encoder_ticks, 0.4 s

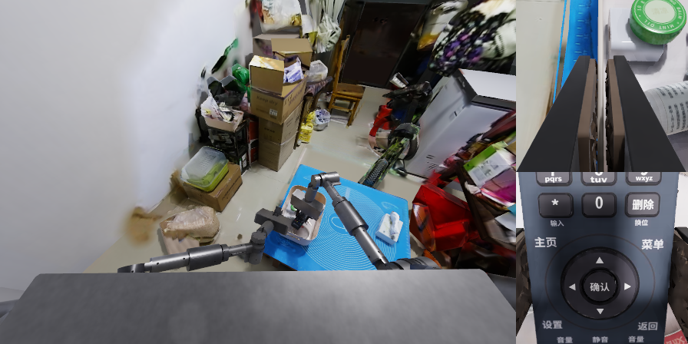R joints 124 -113 -72 -55 -5 81 50, 516 -228 69, -1 0 -100, -65 -76 1, 47. L joints 57 127 -39 -37 45 35 -87, 520 -112 107, 67 -38 -64, -45 -89 7, 2. Torso joints 128. Base. Camera 84 1 912, 66 0 -75, -1 -100 -1
3456,758,1228,1420,1993,2974,2616,47,2692,3499,1610,1624,2556,2446,1055,2,128,0,0,2048

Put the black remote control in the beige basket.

3459,759,1229,1438,1993,2959,2617,60,2692,3499,1610,1624,2556,2446,1055,0,128,0,0,2048
